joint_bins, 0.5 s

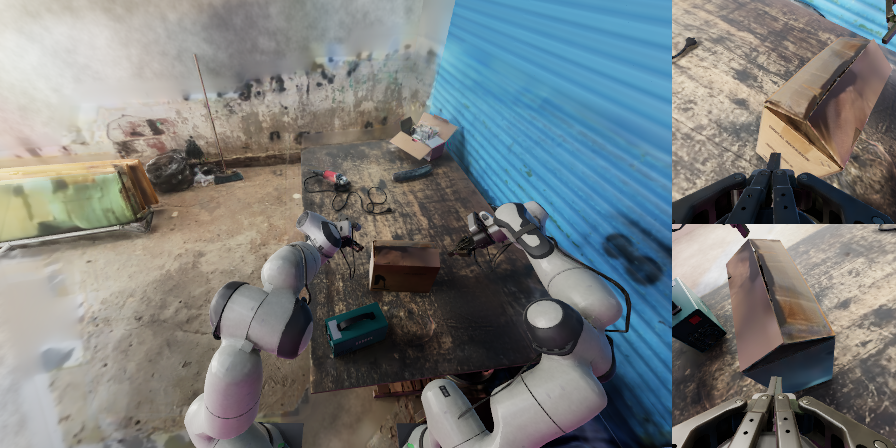R joints 111 -49 -123 -81 -1 100 -85, 623 -457 250, 5 65 -76, 91 -33 -23, 0. L joints -36 24 16 -104 -63 139 73, 664 -77 244, 22 -64 -74, -80 -55 23, 0. Camera -72 8 1149, 70 2 -72, 1 -100 -2

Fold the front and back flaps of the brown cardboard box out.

128 127 129 128 127 128 128 1 128 128 127 127 127 129 129 0
